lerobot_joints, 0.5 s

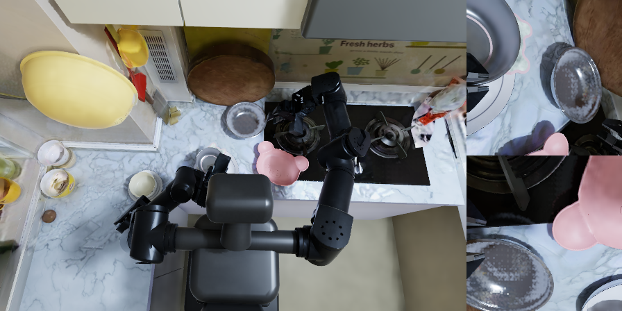R joints -71 -23 59 -28 59 -84 24, 531 -152 86, -1 56 -83, 10 83 55, 31. L joints 1 30 -32 -146 84 69 80, 298 62 104, 69 -19 -70, -38 -92 -12, 8. Camera -22 7 1172, 33 1 -95, 3 -100 0
{"right_j1.pos": -70.8, "right_j2.pos": -22.8, "right_j3.pos": 59.2, "right_j4.pos": -27.7, "right_j5.pos": 58.9, "right_j6.pos": -83.7, "right_j7.pos": 24.3, "right_grip.pos": 29, "left_j1.pos": 0.6, "left_j2.pos": 29.7, "left_j3.pos": -32.1, "left_j4.pos": -146.1, "left_j5.pos": 83.7, "left_j6.pos": 68.6, "left_j7.pos": 80.0, "left_grip.pos": 8}

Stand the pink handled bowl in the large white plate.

{"right_j1.pos": -70.8, "right_j2.pos": -22.8, "right_j3.pos": 59.2, "right_j4.pos": -27.7, "right_j5.pos": 58.9, "right_j6.pos": -83.7, "right_j7.pos": 24.3, "right_grip.pos": 30, "left_j1.pos": 3.5, "left_j2.pos": 31.2, "left_j3.pos": -38.9, "left_j4.pos": -144.8, "left_j5.pos": 70.3, "left_j6.pos": 64.2, "left_j7.pos": 70.7, "left_grip.pos": 0}
